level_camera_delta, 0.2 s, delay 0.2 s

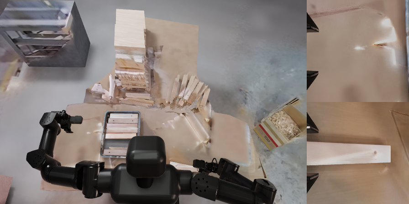R 310 1394 223, -46 88 9, 19 0 98, 66. L -577 1296 495, 5 100 -1, -3 -1 -100, 64. Camera 1428, 1 88 48, 100 -1 0

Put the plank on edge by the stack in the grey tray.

R499509499500500500499 L500500500500500500501
